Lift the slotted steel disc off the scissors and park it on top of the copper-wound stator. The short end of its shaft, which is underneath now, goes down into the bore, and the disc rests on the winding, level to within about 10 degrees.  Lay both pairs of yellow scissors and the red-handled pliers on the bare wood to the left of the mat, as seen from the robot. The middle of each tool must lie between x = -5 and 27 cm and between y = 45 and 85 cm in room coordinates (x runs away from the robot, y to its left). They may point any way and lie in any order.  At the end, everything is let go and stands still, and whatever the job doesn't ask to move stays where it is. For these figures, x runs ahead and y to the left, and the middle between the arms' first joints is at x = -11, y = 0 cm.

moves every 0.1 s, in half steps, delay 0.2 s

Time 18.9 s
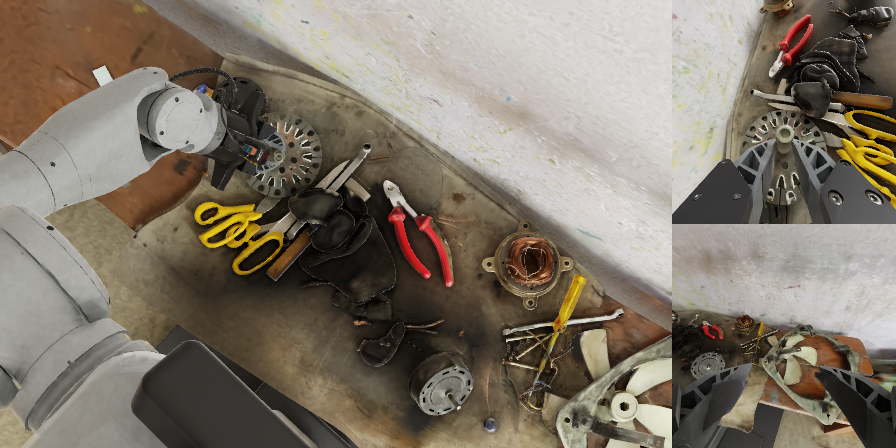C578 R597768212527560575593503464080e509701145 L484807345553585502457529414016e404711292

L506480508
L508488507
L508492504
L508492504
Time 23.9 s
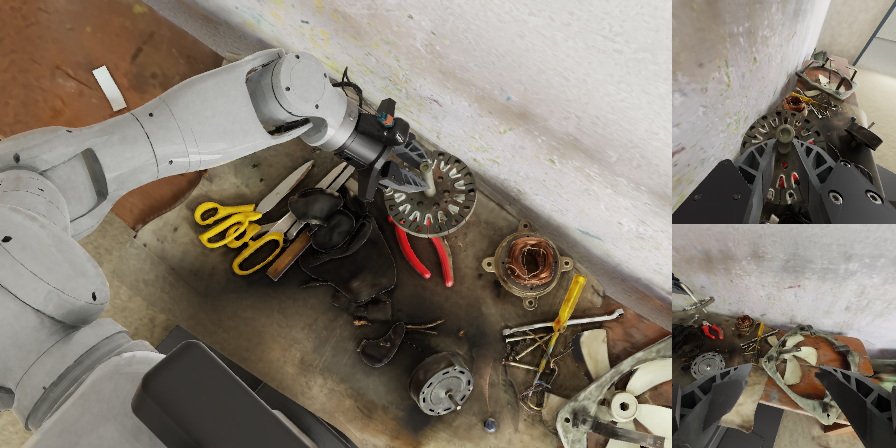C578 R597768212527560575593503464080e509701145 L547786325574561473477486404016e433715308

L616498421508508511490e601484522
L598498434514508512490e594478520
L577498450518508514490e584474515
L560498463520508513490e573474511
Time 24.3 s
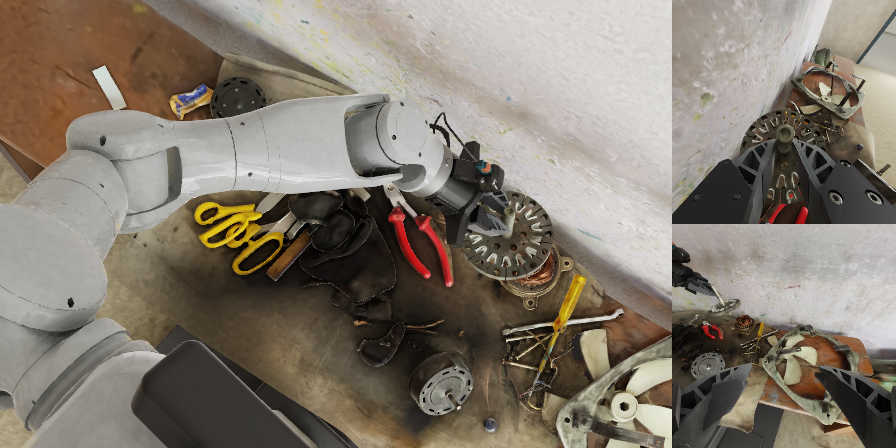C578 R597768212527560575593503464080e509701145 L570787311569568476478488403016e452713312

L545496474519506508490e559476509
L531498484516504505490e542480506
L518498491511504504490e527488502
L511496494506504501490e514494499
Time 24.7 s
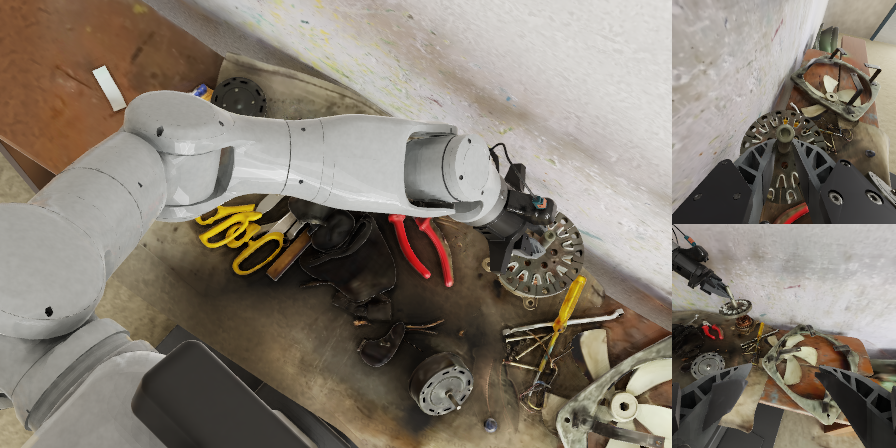C578 R597768212527560575593503464080e509701145 L579788307562576483476498403016e463709314

L508496494
L506496495
L506496495
L506496495
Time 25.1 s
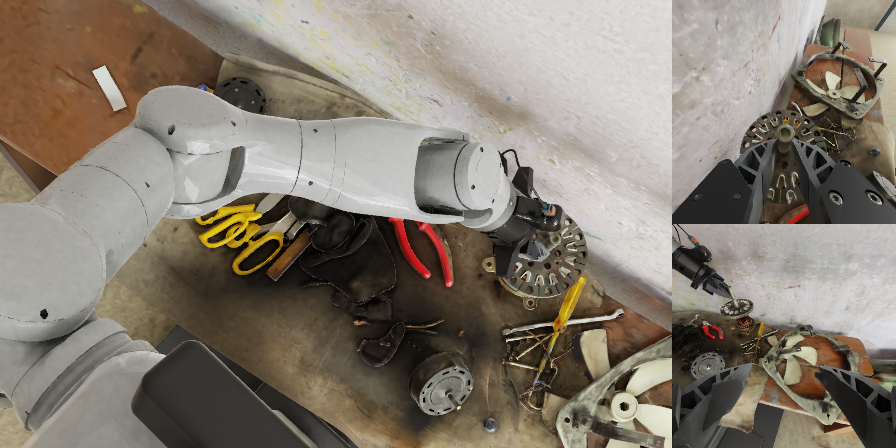C578 R597768212527560575593503464080e509701145 L579788306561577484475499403016e466708315

L506496495
L503498498
hold
hold
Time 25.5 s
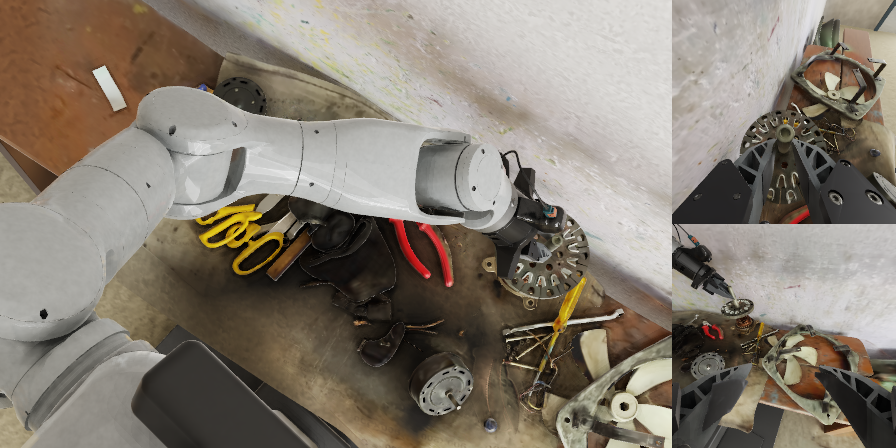C578 R597768212527560575593503464080e509701145 L580787306562577483474500403016e466708314

hold
L502510499
L503520500
L500528500
L494530499
L493532498
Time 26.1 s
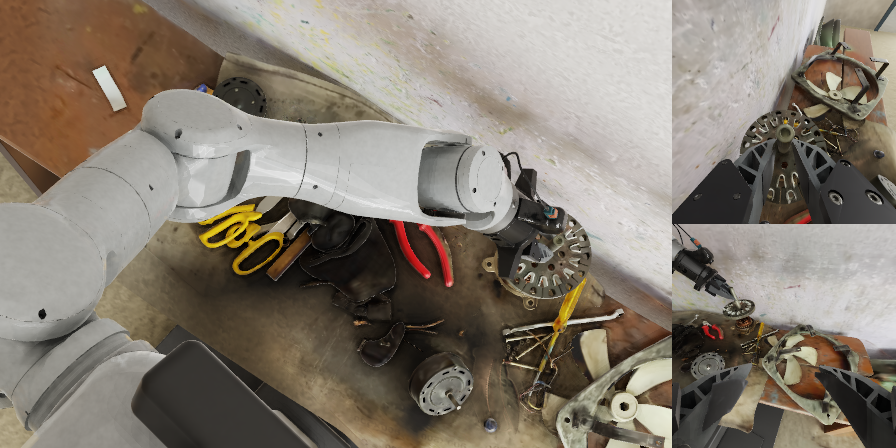C578 R597768212527560575593503464080e509701145 L581790306562577484474501403016e467708313

L495532496
L496530495
L496530495
L496526498
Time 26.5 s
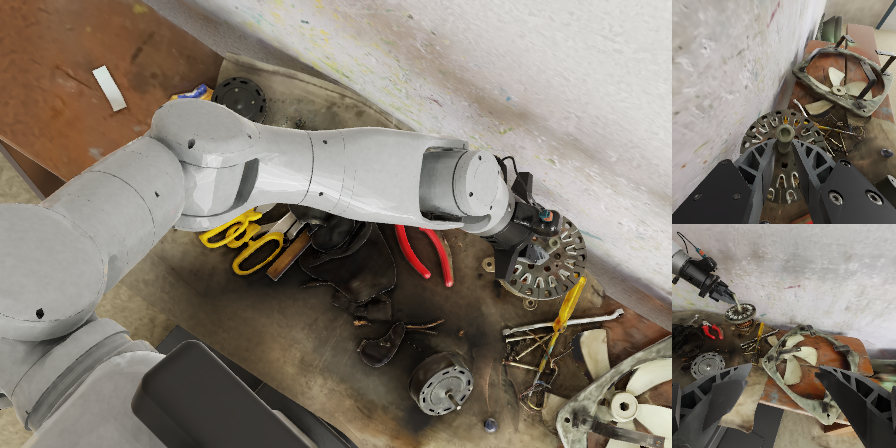C578 R597768212527560575593503464080e509701145 L581795306562577484474501403016e470709311

L496522498
L496516498
L496514495
L496510495500500503525
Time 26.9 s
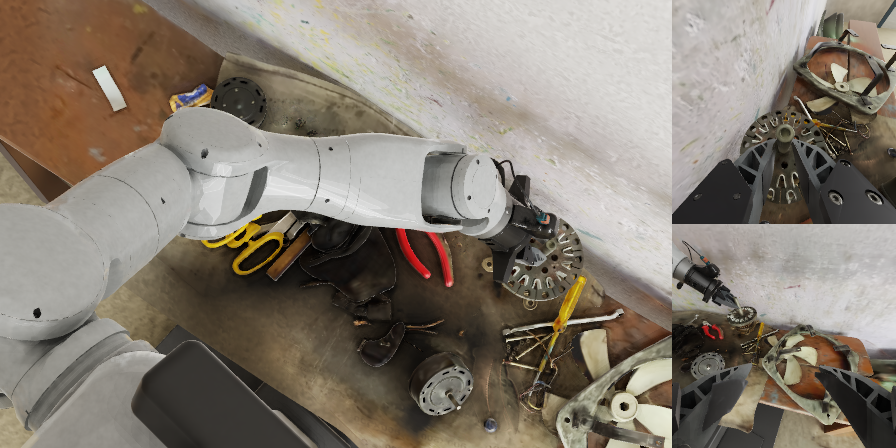C578 R597768212527560575593503464080e509701145 L581799307562577484474501403016e471709309

L495506496500500503525
L492508499500500503518
L488512501
L487512502
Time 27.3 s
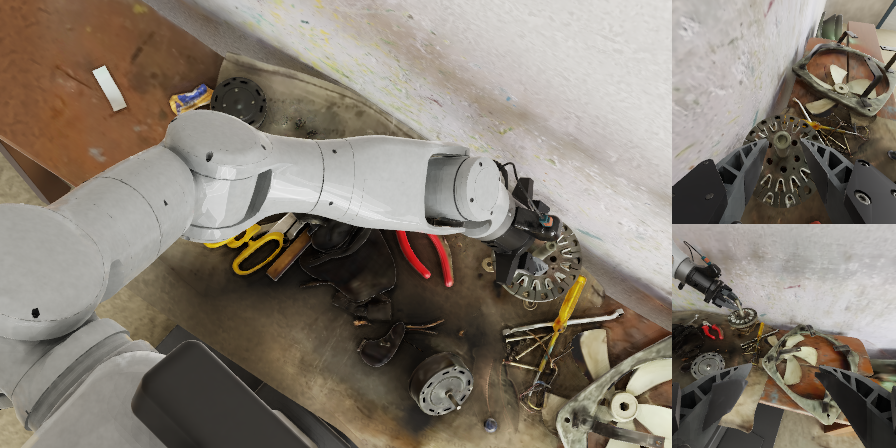C578 R597768212527560575593503464080e509701145 L582798306563576484474501403040e472709309

L487512502
L488512501
L484502502
L481490504
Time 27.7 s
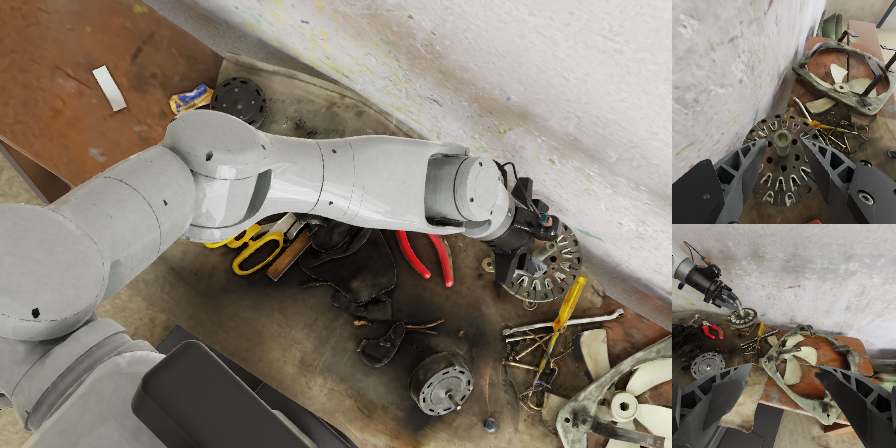C578 R597768212527560575593503464080e509701145 L582799306562577484474500403040e471709309

L484480505
L486476501
L484478502499498498500
L484478502
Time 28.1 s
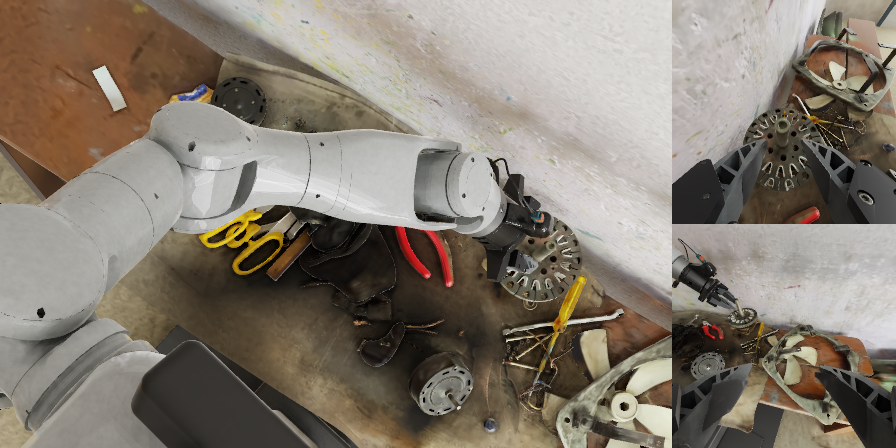C578 R597768212527560575593503464080e509701145 L578796307561577484474500403040e467709312

L485478504500492500500
L487476502500488500500
L486476498499484498500
L486478501499482498500
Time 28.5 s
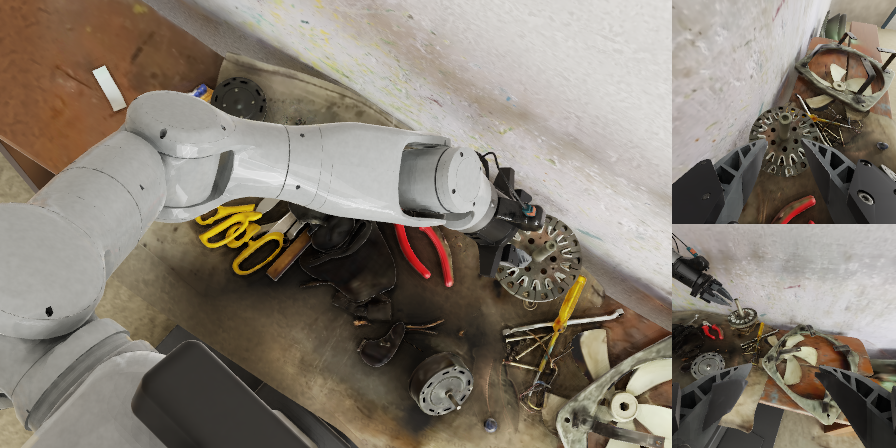C578 R597768212527560575593503464080e509701145 L574792308562577487480500402040e461710314

L486478498499480498500
L487476500500480500500
L486476498498480501495
L487474502499480498495
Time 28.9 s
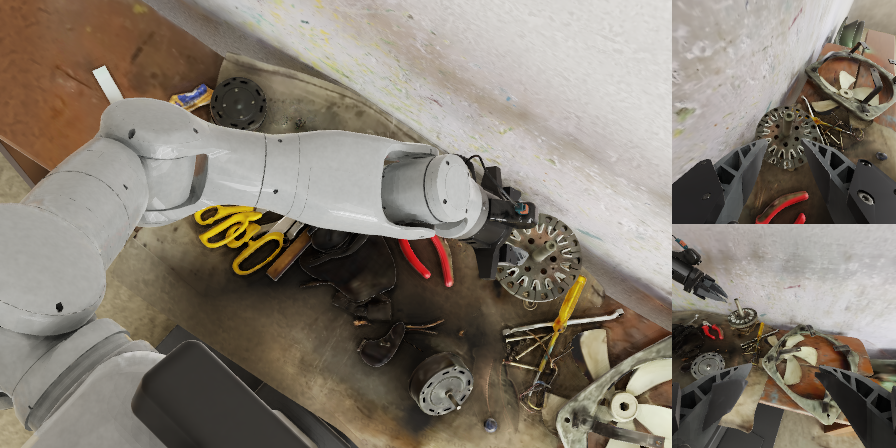C578 R597768212527560575593503464080e509701145 L571788309563578497494500400040e455712312

L486476501499480498495
L484478502499480498500
L486476501499480498500
L484478502500478500500
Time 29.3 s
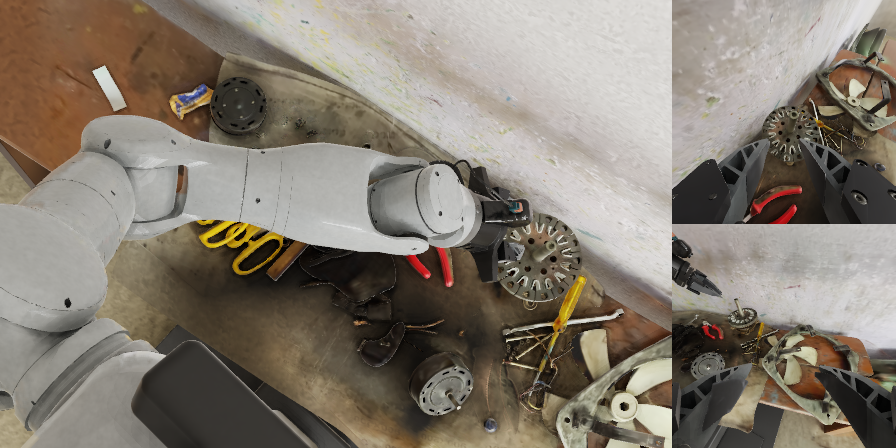C578 R597768212527560575593503464080e509701145 L569783310563577506509500400034e450716309

L487476500500480500500
L489476496499480498500
L495484496499488498500
L500494493e499496506
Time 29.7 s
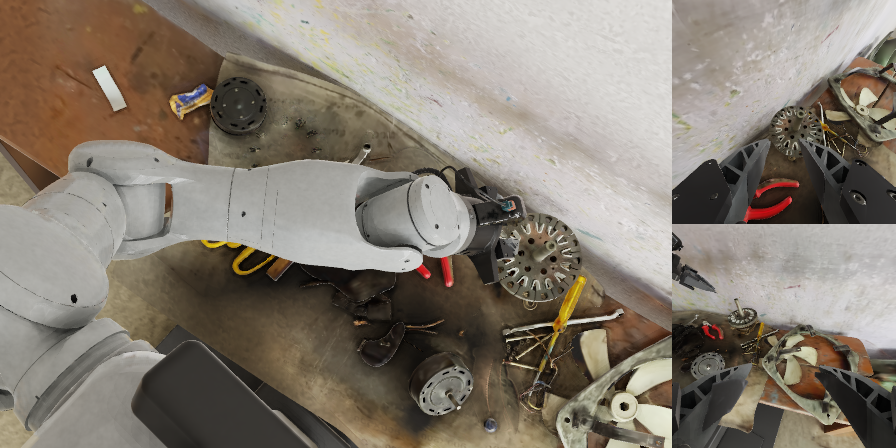C578 R597768212527560575593503464080e509701145 L565779312561577517525501403034e447719305

Le500494513
L501496504
hold
hold
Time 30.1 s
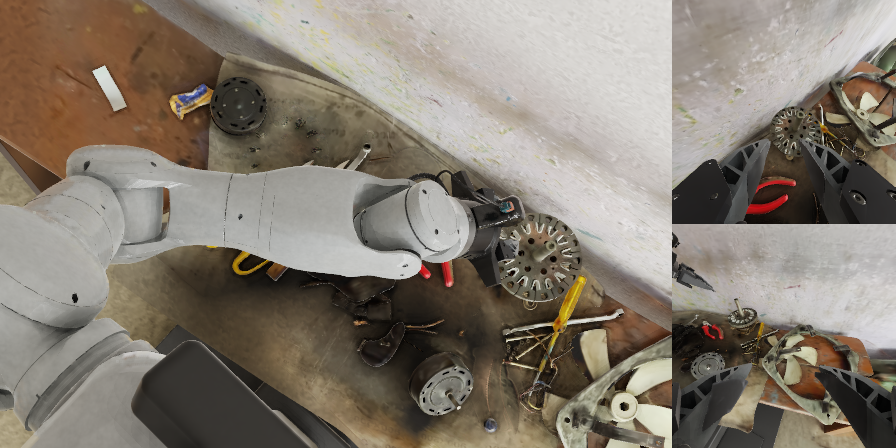C578 R597768212527560575593503464080e509701145 L565778310561578516526500403034e446719304

hold
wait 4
L503502500499498498500e500500500
L507508502495492496500e504500499
L509520508489482496500e510502497
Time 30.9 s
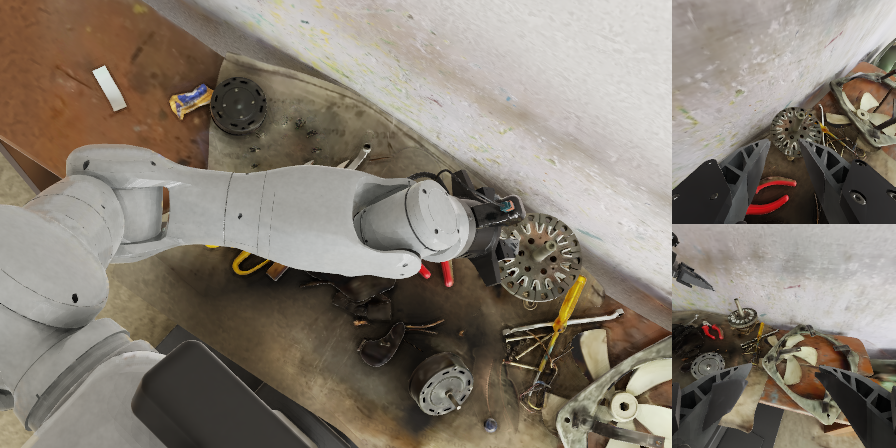C578 R597768212527560575593503464080e509701145 L565778310562577516527499404034e447719304

L512530513484474495500e518502494
L512540519480466497500e524502492
L506550528479456498500e528502491
L497560532477448500500e531502492
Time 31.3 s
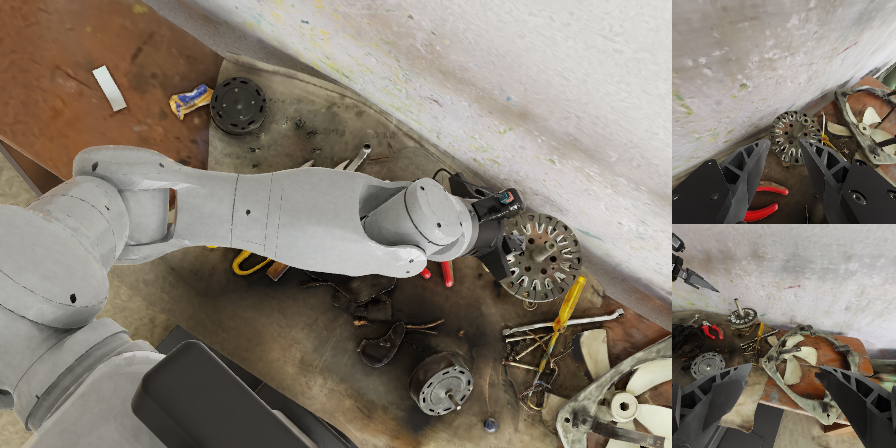C578 R597768212527560575593503464080e509701145 L567783313561577519544487411034e450719303

L479572536476442505500e533500491
L462580536476438511500e534500489
L447584532475434514500e534500489
L429584525477432520500e534498489
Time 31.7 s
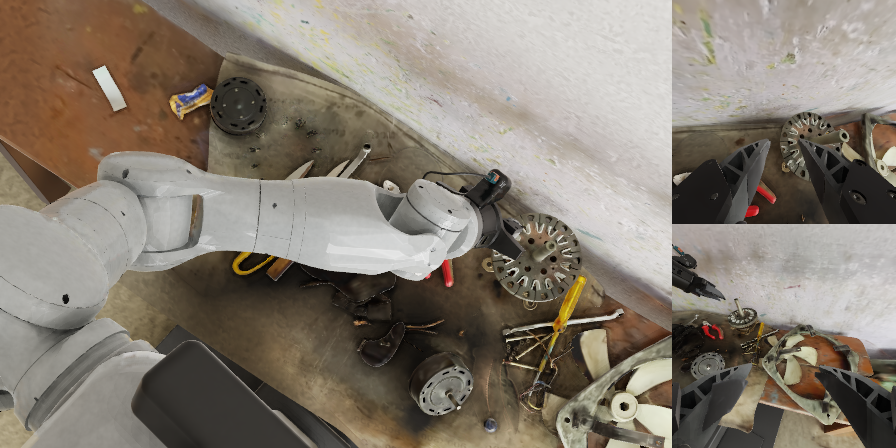C578 R597768212527560575593503464080e509701145 L564797320549582529577475441034e456719302

L417582512478432524500e533498488
L413572500481436524500e532498489
L412562489482442526500e527496490
L418548481484448525500e526496491
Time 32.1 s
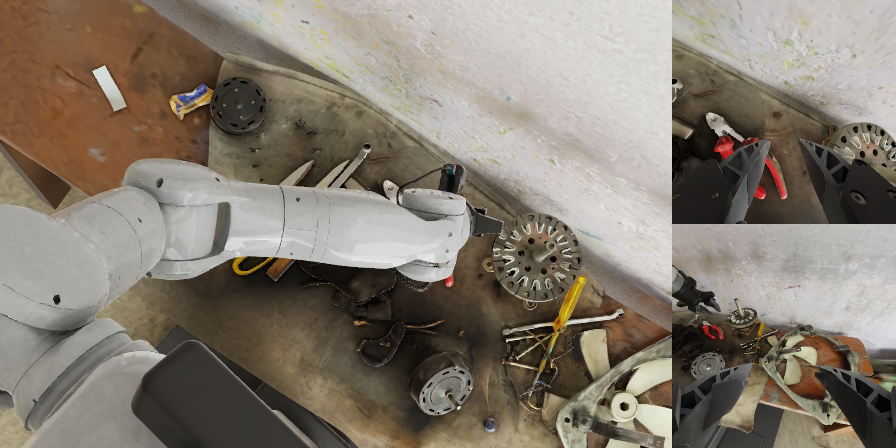C578 R597768212527560575593503464080e509701145 L547813323520593531598482490034e462719300

L433534477488458521500e521496492
L450524480492470516500e515498494
L471514484494482509500e509498496
L488506494498492504500e504500499
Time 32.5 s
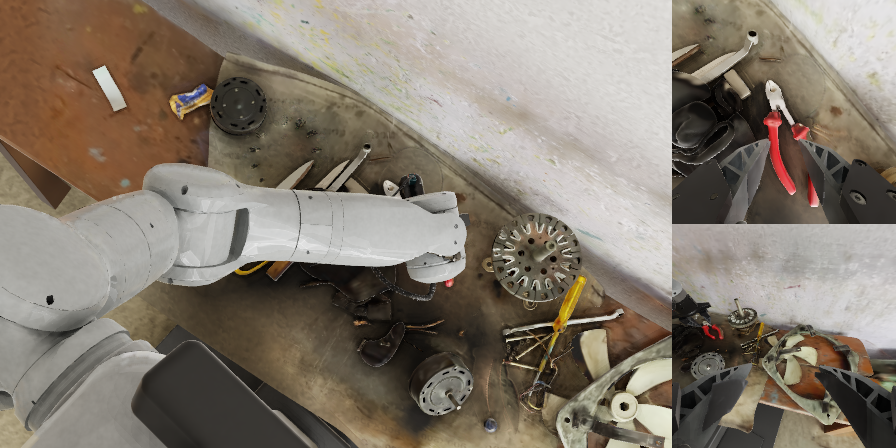C578 R597768212527560575593503464080e509701145 L532821319496597525597498523034e466718298

hold
hold
hold
hold
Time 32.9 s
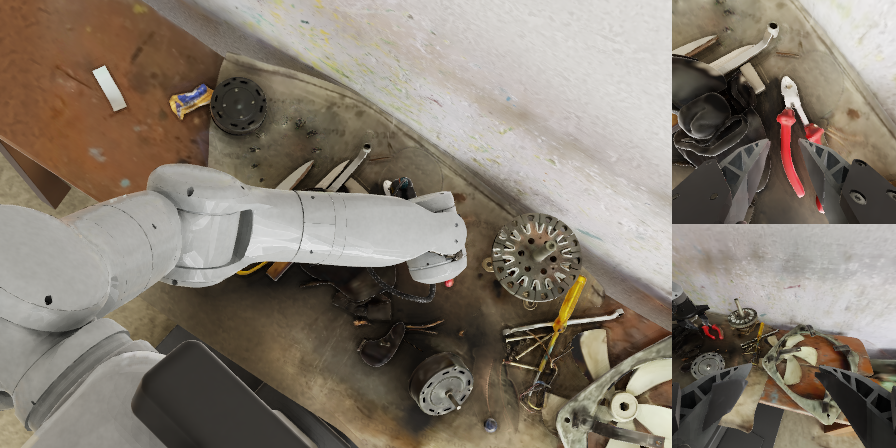C578 R597768212527560575593503464080e509701145 L531822318494597524596500526034e468718298

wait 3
L503508500500498500495
L504518502500498500495
L504522502500496500500
L501524504
L500524503
L498524504
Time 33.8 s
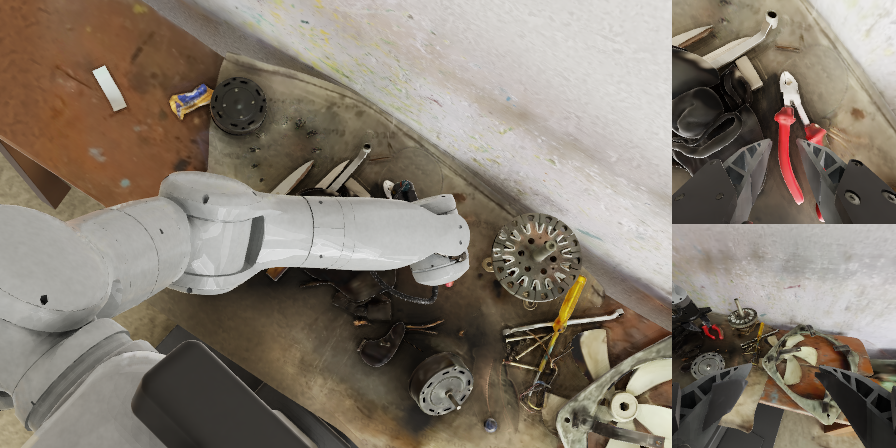C578 R597768212527560575593503464080e509701145 L532826318493597524596500528030e471718295

L500514503500500500471
L498504501500500500471
L501500502500500500485
L501500502500500500487
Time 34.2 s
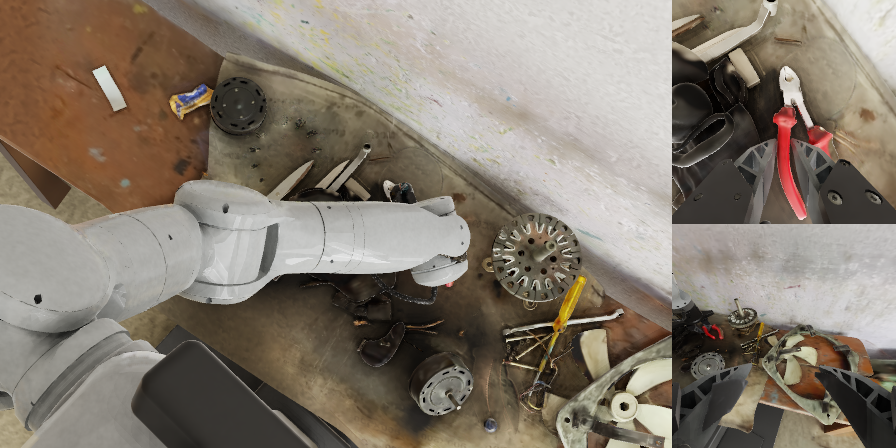C578 R597768212527560575593503464080e509701145 L532829319493597524596500528014e474717293

L501500502499500498487
L500500500499500498487
L500488500
L500478500
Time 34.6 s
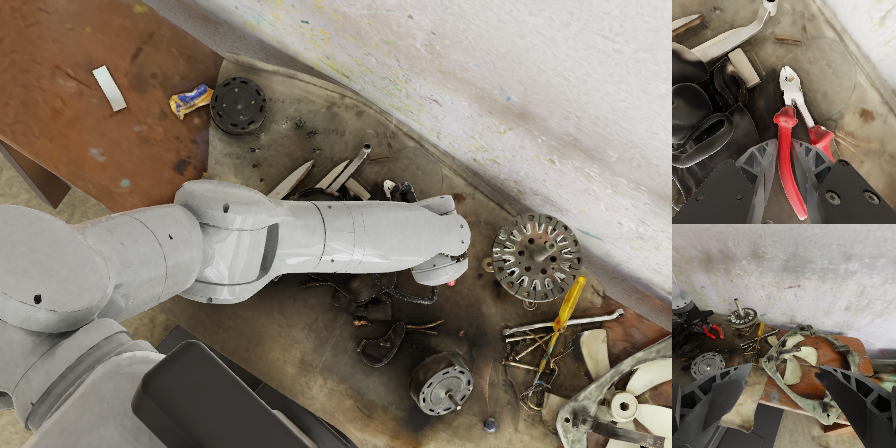C578 R597768212527560575593503464080e509701145 L532829319493597523596500528014e473717294

L503472500
L503472500
L503472500
L501472502
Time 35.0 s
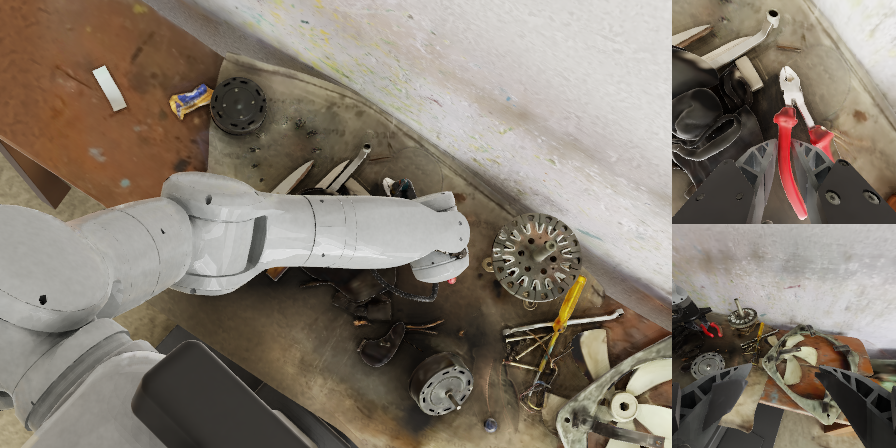C578 R597768212527560575593503464080e509701145 L531824319493597523596500529014e470718297

L502472499
L502472499
L503472500
L501472502
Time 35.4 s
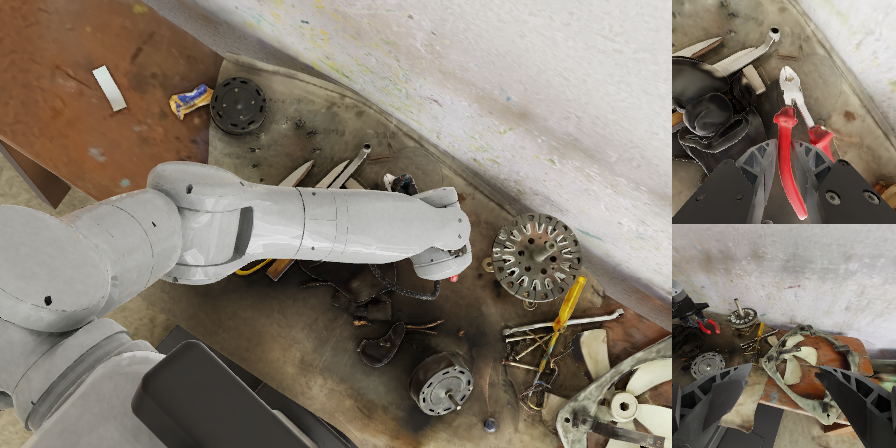C578 R597768212527560575593503464080e509701145 L531818319493597523596500529014e466718299

L501470502
L504470502
L504482502
L505492504
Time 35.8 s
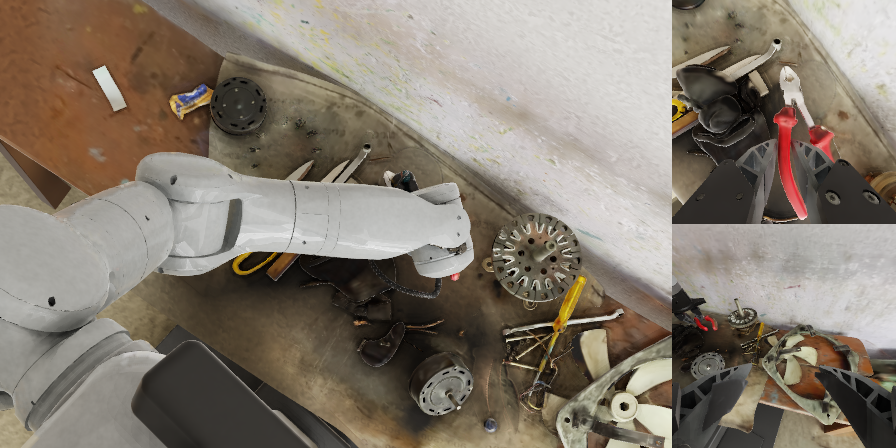C578 R597768212527560575593503464080e509701145 L531813318493597523596500529014e464717301

L501496504
L501496504
L500498503
L501498502
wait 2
L496498501499496498490e493502500
L480498500494486495490e470508500
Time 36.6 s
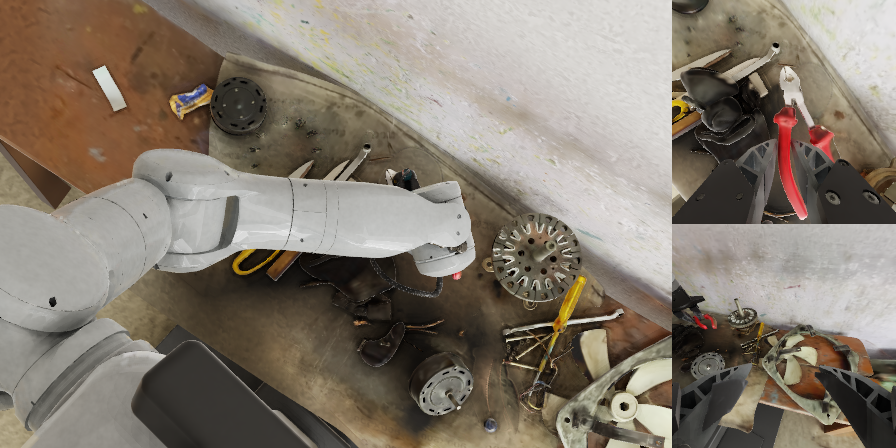C578 R597768212527560575593503464080e509701145 L532812319493597523596500528014e462718302

L457496502487474490490e437516499
L436488515485462486490e409516498
L423472535488456484490e393512497
L416456555494456482490e384504494
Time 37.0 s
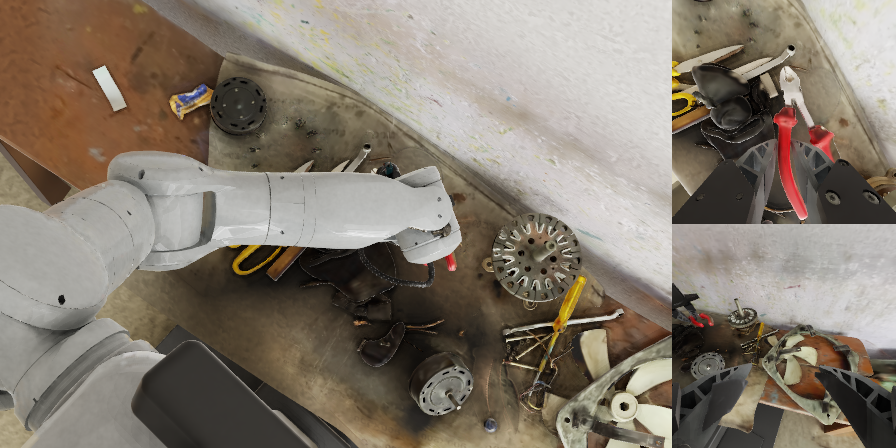C578 R597768212527560575593503464080e509701145 L524810321497599516590496544014e452719302

L413442570501460482490e385496493
L418436571505466484490e398488494
L434444559506476488490e421486494
L459462535504486492490e452490496
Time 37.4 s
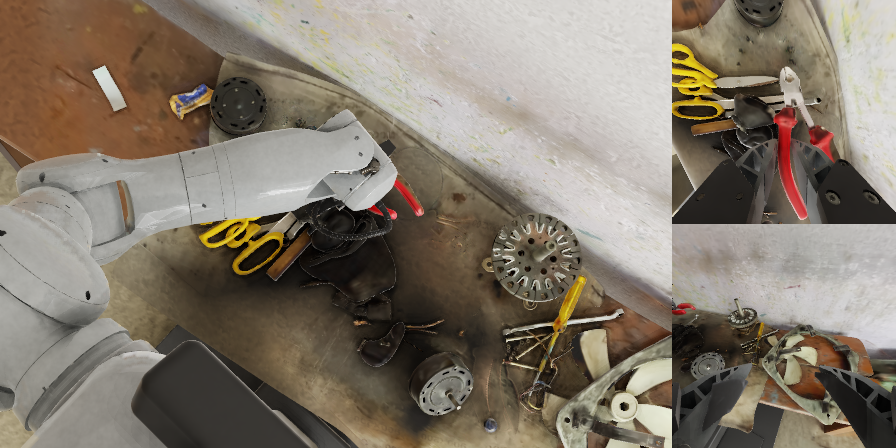C578 R597768212527560575593503464080e509701145 L507799334504599516572486568014e433719302

L482484513502494496490e480496497
L496498501
hold
hold
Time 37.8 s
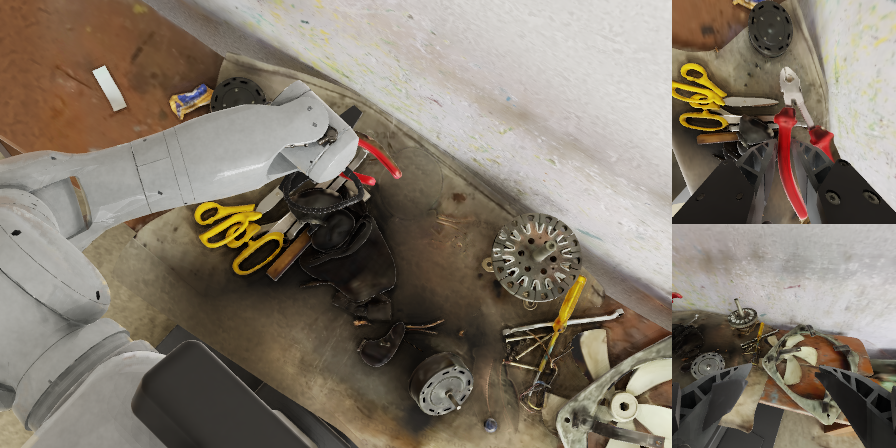C578 R597768212527560575593503464080e509701145 L502795339507598518567482572014e424717301

hold
L484510502498498501490e494502492
L441536511499496506490e475502476
L378570524497492510490e449502455
L311594524496486515490e429496438
L253598517496484521490e413486427
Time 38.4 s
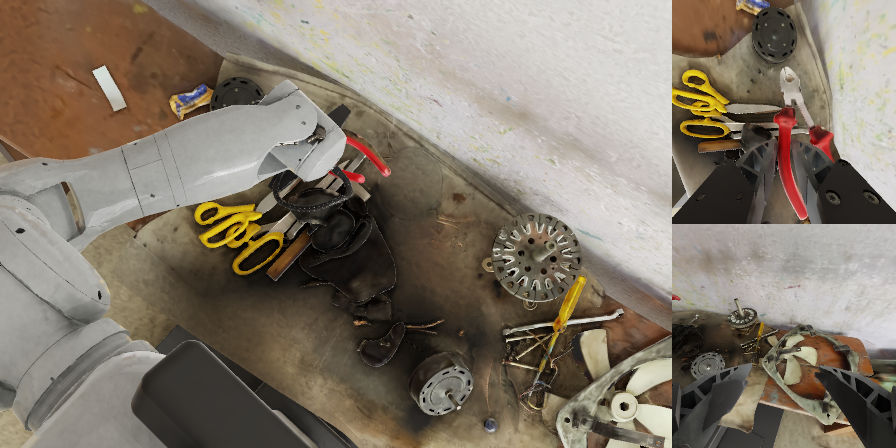C578 R597768212527560575593503464080e509701145 L492801342505598518567483573014e419717296

L218590500495486524490e408474424
L207568489495486524490e413462427
L226540477497488522490e423458437
L278516476497492520490e441460451
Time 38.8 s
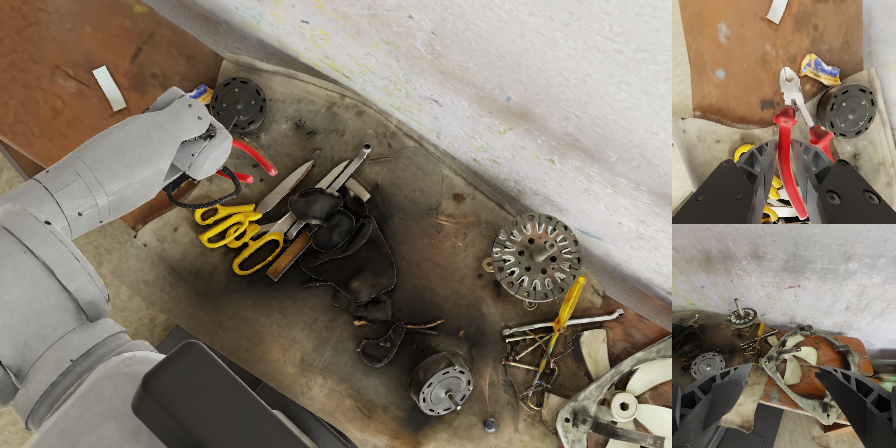C578 R597768212527560575593503464080e509701145 L441818344490598516562493578014e404714283

L356504480498494514490e464472472
L437500492499496506490e484488489
L483500498
L496500498
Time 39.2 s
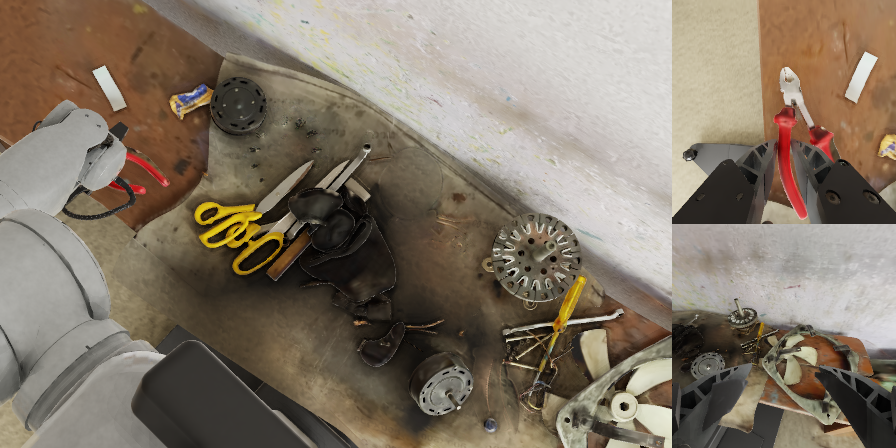C578 R597768212527560575593503464080e509701145 L410820341481597514559500581014e395708276

L496502498
hold
hold
hold
hold
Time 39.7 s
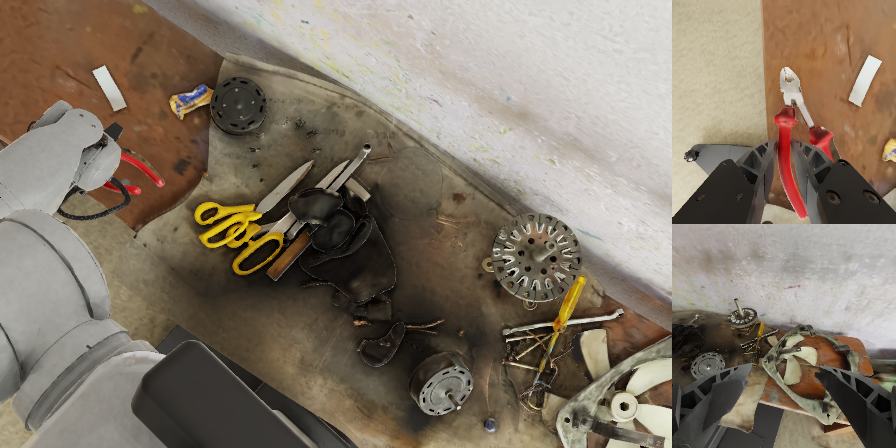C578 R597768212527560575593503464080e509701145 L410820341481597514559500581014e395708276

L501510502
L504522502500502500490
L506528501
L506530498
L506528501500502500490
